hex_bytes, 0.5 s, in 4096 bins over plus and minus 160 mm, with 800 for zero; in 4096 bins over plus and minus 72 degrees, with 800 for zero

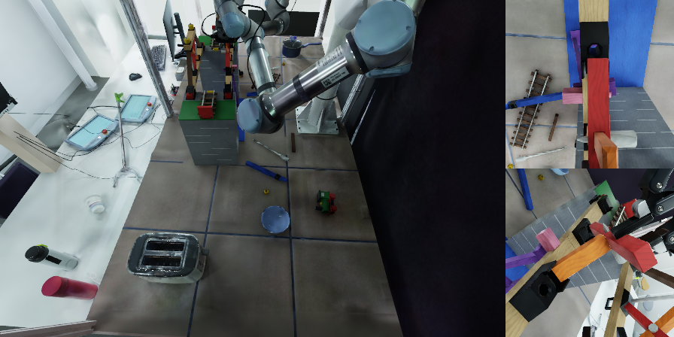R -173 579 1211, -35 50 -79, -48 -82 -31, 26. L -120 546 1133, -3 89 46, -100 -3 -2, 20. Camera 1019, 1 82 57, 100 -1 0

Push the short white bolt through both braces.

800800800800800800B578037FA8008008047F99D4
